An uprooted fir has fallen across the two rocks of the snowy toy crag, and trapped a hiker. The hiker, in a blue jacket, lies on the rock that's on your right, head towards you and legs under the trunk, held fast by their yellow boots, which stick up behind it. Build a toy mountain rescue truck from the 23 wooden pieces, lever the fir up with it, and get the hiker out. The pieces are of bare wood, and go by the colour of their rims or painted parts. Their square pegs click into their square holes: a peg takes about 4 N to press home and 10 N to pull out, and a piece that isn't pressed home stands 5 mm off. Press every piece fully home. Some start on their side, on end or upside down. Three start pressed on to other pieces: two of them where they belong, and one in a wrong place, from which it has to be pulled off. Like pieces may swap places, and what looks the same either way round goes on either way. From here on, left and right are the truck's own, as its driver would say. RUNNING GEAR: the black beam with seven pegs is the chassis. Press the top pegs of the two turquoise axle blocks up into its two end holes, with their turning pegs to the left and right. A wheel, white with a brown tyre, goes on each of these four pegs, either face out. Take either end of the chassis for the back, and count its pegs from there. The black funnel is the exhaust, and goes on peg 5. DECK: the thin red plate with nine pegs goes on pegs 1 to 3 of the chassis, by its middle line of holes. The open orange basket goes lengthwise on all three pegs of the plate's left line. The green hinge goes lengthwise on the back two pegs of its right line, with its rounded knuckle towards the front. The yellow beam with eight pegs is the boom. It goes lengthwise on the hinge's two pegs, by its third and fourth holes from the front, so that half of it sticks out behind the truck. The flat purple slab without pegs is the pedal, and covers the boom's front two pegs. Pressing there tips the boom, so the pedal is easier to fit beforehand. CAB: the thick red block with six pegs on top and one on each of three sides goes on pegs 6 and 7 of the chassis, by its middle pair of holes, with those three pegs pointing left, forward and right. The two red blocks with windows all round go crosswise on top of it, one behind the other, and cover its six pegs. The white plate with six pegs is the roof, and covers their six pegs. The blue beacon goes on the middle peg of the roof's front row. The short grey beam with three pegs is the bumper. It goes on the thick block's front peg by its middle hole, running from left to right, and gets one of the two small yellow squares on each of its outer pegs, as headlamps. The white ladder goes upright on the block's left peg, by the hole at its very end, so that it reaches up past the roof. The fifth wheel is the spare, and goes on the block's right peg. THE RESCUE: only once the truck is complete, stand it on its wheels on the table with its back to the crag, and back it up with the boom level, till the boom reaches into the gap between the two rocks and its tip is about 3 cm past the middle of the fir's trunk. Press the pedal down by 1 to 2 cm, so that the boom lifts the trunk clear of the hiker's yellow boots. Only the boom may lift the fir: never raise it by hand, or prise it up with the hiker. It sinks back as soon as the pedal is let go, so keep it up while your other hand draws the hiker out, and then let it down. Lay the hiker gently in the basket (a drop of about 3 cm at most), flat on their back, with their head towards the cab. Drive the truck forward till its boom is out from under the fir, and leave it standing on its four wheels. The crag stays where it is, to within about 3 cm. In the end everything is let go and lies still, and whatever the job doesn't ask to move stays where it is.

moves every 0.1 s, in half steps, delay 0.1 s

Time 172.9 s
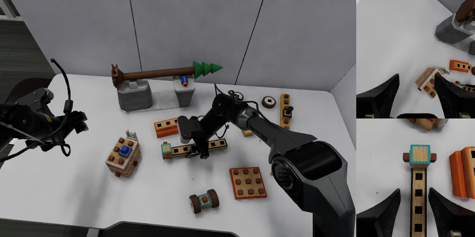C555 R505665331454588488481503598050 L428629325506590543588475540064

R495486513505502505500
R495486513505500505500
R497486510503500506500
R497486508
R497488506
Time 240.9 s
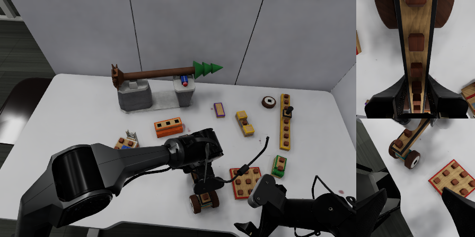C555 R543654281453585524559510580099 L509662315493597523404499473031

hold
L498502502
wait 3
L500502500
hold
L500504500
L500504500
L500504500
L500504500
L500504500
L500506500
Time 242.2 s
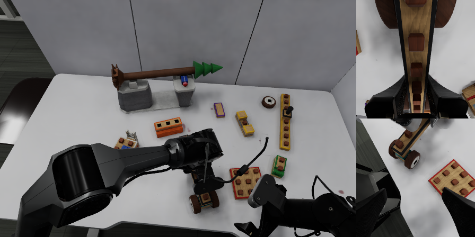C555 R543654281453585524559510580099 L509663315493597523404499473031

L500506500
hold
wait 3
L500506500
L500514500
L493528495496500504490
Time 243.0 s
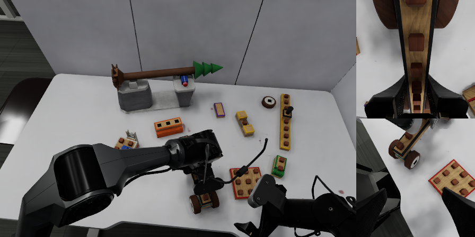C555 R543654281453585524559510580099 L509664315493597523404499473031

L485540490495500509490
L474560483492500515490
L465576476488500520490
L465572478488500520490
L467568476488500520490
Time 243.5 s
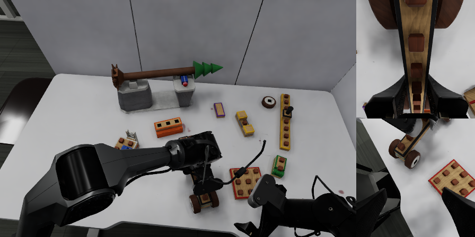C555 R543654281453585524559510580099 L509666316493597524404500473031

L469566475488500518490
L469566477488500518490
L469566477488500518490
L482540484491500511490
L495518491496500504490
L499506494498502502490
L506494497500502498490
L504496498
L504500496
L502500496
L502500498
L502500496
L502500496
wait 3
L502498498500500500515
L502498498500500500515
L502500498500500500512
hold
hold
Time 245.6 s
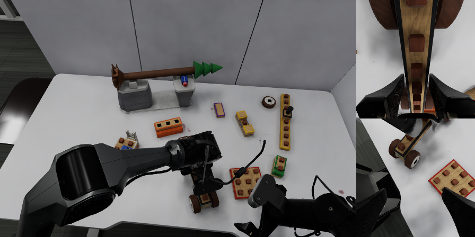C555 R543654281453585524559510580099 L509666315493597524404500473045

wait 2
R500502502496504498500 L502478496
R504504502492508497500 L501456494
R506504503487512495500 L501430490504498496500
R507504507487514495500 L500410486505498493500
R505504509487512495500 L498412486505498491500
R505506509485516496500 L480420480505496493500
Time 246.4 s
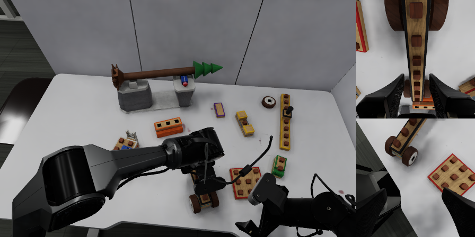C555 R544654281457587522564513575099 L510656313495597525404502473045

R507506511485518494500 L462426472505496493500
R507506511485518494500 L452438469504494496500
R510506517487520491500 L443476464502496500500
R510506519487522489500 L435510461499498506500
R513506521485526490500 L431532460497500508500
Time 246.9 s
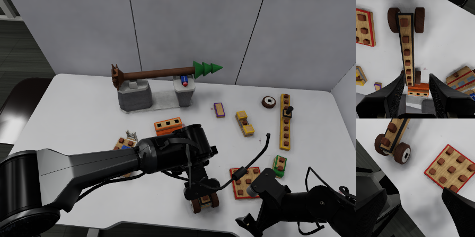C555 R546656282463591519574516566099 L502644307498596527404506471045

R513506523487530489500 L439546463497502506500
R513506527488532487500 L446552468499502506500
R513506525491528489500 L457548473498502504500
R514504533492532487500 L474528485
R515504539494538485500 L490508497
